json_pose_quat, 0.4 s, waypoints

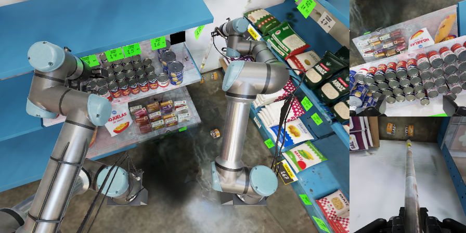R 931 -210 649, 65 24 -72, -37 93 -3, 28. L 367 375 932, 47 1 -88, -3 100 0, 88. Camera -148 40 1589, 45 1 -89, 0 -100 -2
{"right": {"position": [0.931, -0.210, 0.649], "rotation": [0.369, -0.182, 0.910, 0.057], "gripper": 0.028}, "left": {"position": [0.367, 0.375, 0.932], "rotation": [0.245, -0.013, 0.969, 0.003], "gripper": 0.088}}

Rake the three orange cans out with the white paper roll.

{"right": {"position": [0.942, -0.207, 0.615], "rotation": [0.366, -0.177, 0.912, 0.057], "gripper": 0.000}}
